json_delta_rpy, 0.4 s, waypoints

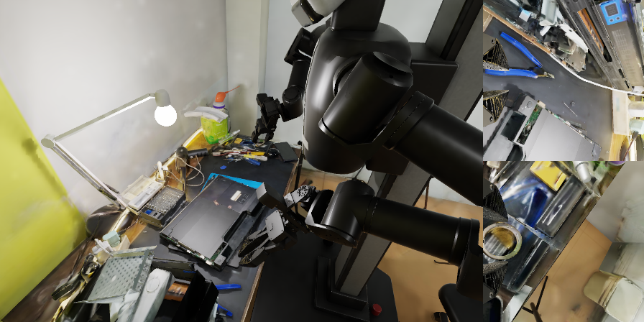R 296 -374 37, 23 -38 -90, -85 -52 0, 47. L 190 303 100, 63 35 -69, 36 -92 -14, 22. Camera 85 662 717, 23 -76 -61, -96 -29 0

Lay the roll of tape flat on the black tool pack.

{"right": {"position": {"x": 0.3, "y": 1.9, "z": -1.1}, "rotation": {"roll": 0.1, "pitch": 0.0, "yaw": 0.4}, "grip": 0.67}, "left": {"position": {"x": 0.0, "y": 0.0, "z": 0.2}, "grip": 0.25}}
